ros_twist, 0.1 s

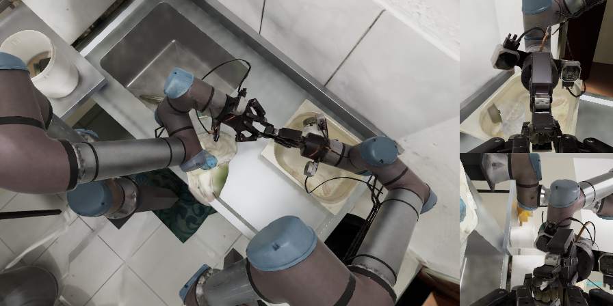R 493 25 1110, -38 92 1, -1 -1 100, 31. L 492 29 1110, 33 -79 -52, -92 -38 -2, 28. Camera 264 -24 1893, 13 12 -98, 66 -75 0

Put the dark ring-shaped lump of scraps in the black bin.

right_twist: {linear: {x: 0.011, y: -0.022, z: -0.002}, angular: {x: 0.00, y: 0.00, z: 0.00}}
right_gripper: {position: 0.000}
left_twist: {linear: {x: -0.010, y: 0.031, z: 0.017}, angular: {x: 0.08, y: 0.01, z: -0.01}}
left_gripper: {position: 0.068}
